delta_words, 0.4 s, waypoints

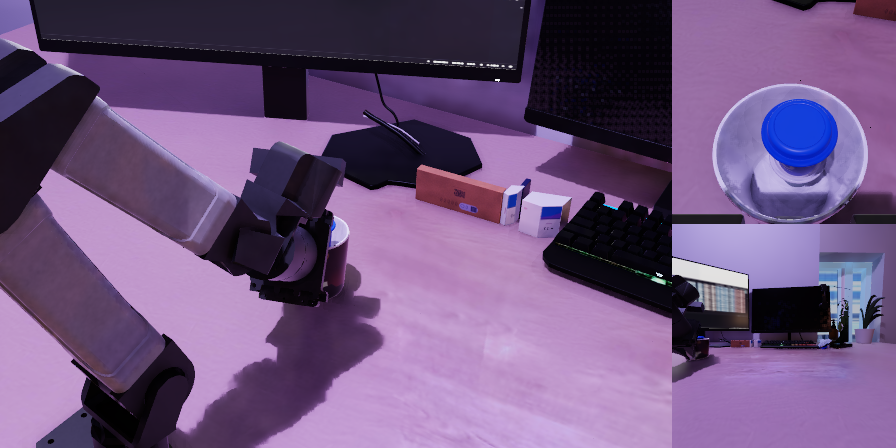R -38 585 760, 17 60 78, 97 2 -22, 12. Camera 611, 0 54 84, 100 0 0

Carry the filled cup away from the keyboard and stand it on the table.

R left 2 down 1 away 5 tipaway 2 ccw 1 tipright 1 close 12
